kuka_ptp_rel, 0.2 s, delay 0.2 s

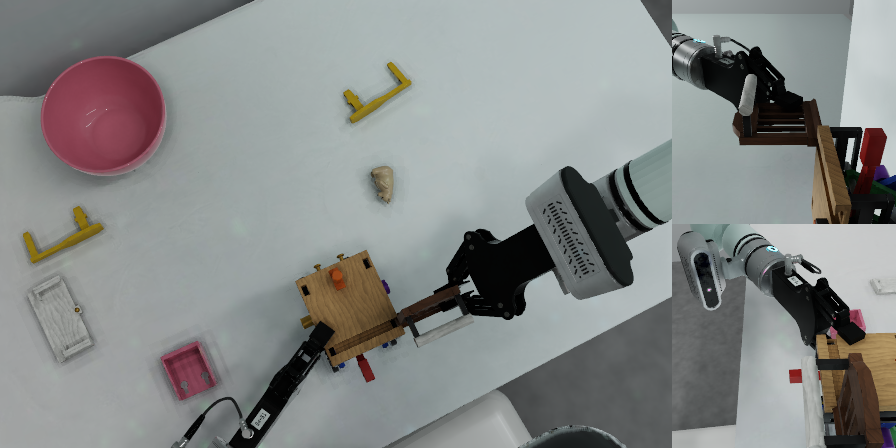R joints 31 55 -158 -103 144 27 258, 221 -119 164, 5 71 -70, 100 -7 0, 8. L joints -7 -120 126 20 -159 -82 -110, 247 13 127, 45 -89 0, 0 0 -100, 34. Camera 171 35 949, 21 -11 -97, -47 -88 0

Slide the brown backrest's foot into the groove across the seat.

R: PTP_REL {A1 0.55, A2 0.23, A3 -0.51, A4 -0.37, A5 -0.18, A6 -0.76, A7 0.56}
R: GRIP(0.0)
L: GRIP(0.1)
